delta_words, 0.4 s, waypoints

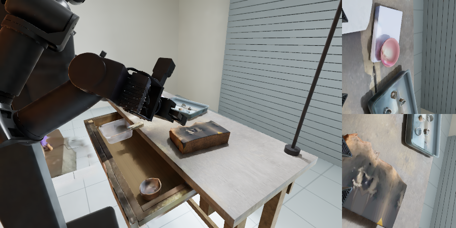R 25 258 575, 43 60 67, 83 3 -55, 39. L -305 257 1141, 84 51 19, 30 -14 -94, 86. Camera 390, 0 38 93, 100 0 0

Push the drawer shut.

R left 39 down 35 near 43 tipnear 4 ccw 23 tipleft 2 close 1 L left 126 down 48 near 106 tipnear 16 ccw 11 tipright 9 close 1
